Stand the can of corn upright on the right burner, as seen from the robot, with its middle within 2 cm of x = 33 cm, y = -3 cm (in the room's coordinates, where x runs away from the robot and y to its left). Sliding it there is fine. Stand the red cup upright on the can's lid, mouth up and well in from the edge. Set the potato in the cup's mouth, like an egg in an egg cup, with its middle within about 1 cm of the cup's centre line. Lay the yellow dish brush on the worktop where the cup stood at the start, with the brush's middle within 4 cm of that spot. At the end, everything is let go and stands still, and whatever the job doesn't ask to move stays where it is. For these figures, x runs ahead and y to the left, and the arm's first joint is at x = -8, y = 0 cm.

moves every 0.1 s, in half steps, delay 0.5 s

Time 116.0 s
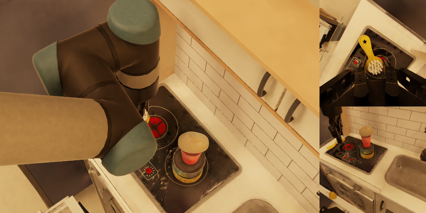C559 R488688356498600501535500594037

R518504516515590505490
R518502516516588506490
R517502515516584506490
R517502515516580508490
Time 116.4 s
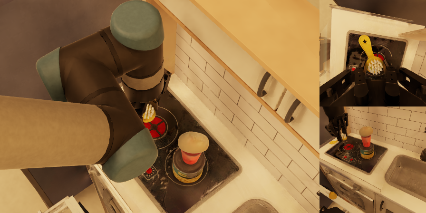C559 R491687358501600507570494572037

R516502513516576508490
R516500513516572508490
R514500512515568509490
R513500510514564507490
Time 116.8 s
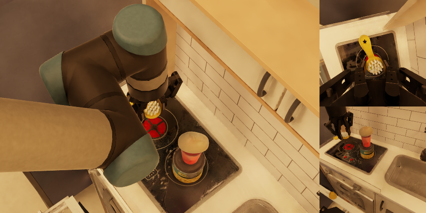C559 R494687360504599513591492540037

R510502509512558508490
R509502507512552508490
R508502508510546509490
R507502506509540507490
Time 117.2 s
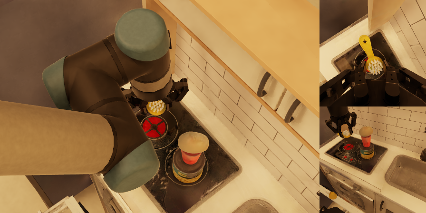C559 R497687362506598518599493508037

R504502505508534508490
R502504504507526506490
R501504502504518505490
R498504501503512503490
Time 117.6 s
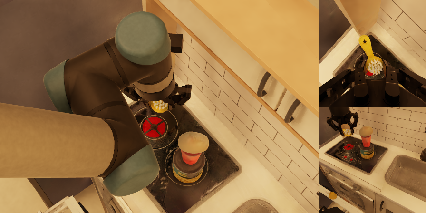C559 R498686363508597522598496483037

R497506499501506502490
R496506500
R496506500
R496506500
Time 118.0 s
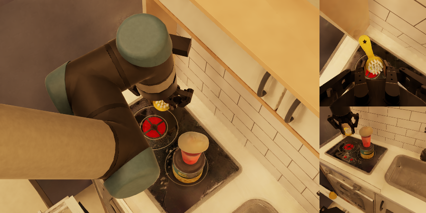C559 R500686364509597524595499468037

R497504499
hold
hold
hold
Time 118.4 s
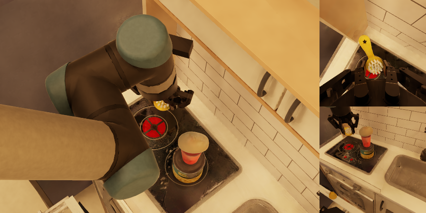C559 R500686364510597524594500465037

hold
hold
R505506507
R511516511
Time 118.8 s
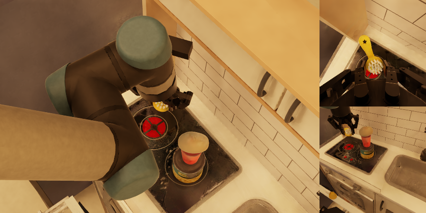C559 R499687364509597524594500465037

R517524515
R520530518
R520534518
R520538516
R518540512
R515542511
R512536508
R509532505
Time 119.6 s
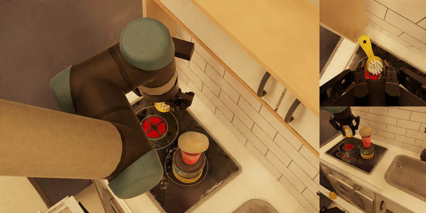C559 R500689365509597524594500465037

R506524504
R503518503
R503512501
R503506501
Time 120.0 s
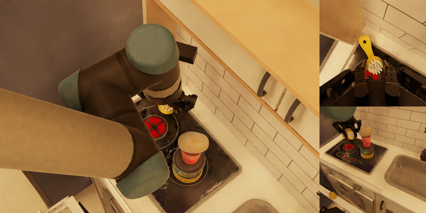C559 R502694367509597524594500465037

R502502499500500500519
R500498500500500500519
R498488496500500500519
R497476493500502500519
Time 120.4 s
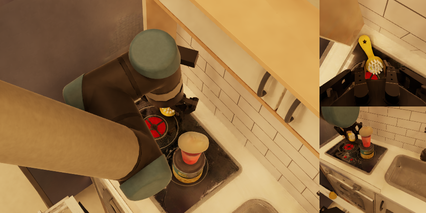C559 R503698367509597524594500465037

R495466489500502500519
R495460487500502500507
R491458484
R489458483
